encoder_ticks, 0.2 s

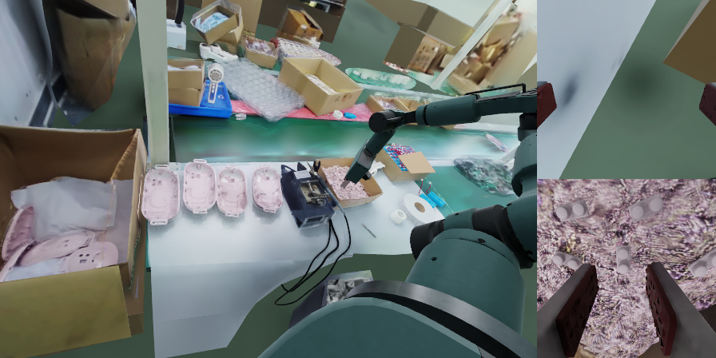R joints 41 3 115 80 102 -44 -28, 393 -790 60, 1 0 -100, -27 96 0, 27. L joints -84 -90 106 -104 20 45 -21, 512 396 -186, 55 -1 -84, -2 -100 0, 86. Base. Head -47 55. Camera 290 -38 641, 32 -62 -72, -68 -68 28
2519,2083,3354,2953,3210,1546,1725,27,1095,1020,3255,862,2275,2555,1808,86,0,0,2048,1511,2676

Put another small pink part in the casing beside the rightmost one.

2483,2098,3348,2944,3241,1584,1710,26,1095,1020,3255,862,2275,2555,1808,86,0,0,2048,1512,2676
